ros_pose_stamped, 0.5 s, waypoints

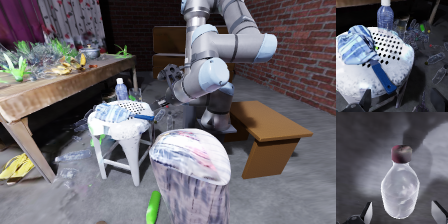R -279 -283 79, -13 46 -88, -96 -29 -1, 88. L 303 288 518, 39 -72 -57, -84 -54 11, 87. Camera 353 847 778, -13 -87 -47, -99 15 0
right_pose: {position: {x: -0.2795, y: -0.2832, z: 0.0788}, orientation: {x: -0.779, y: 0.577, z: 0.195, w: 0.152}}
right_gripper: {position: 0.0876}
left_pose: {position: {x: 0.3028, y: 0.2877, z: 0.5184}, orientation: {x: 0.790, y: -0.403, z: 0.381, w: 0.263}}
left_gripper: {position: 0.0870}

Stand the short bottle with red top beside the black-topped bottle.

right_pose: {position: {x: -0.2859, y: -0.2616, z: 0.0298}, orientation: {x: -0.777, y: 0.581, z: 0.192, w: 0.149}}
right_gripper: {position: 0.0873}
left_pose: {position: {x: 0.3028, y: 0.2877, z: 0.5184}, orientation: {x: 0.789, y: -0.403, z: 0.381, w: 0.263}}
left_gripper: {position: 0.0876}
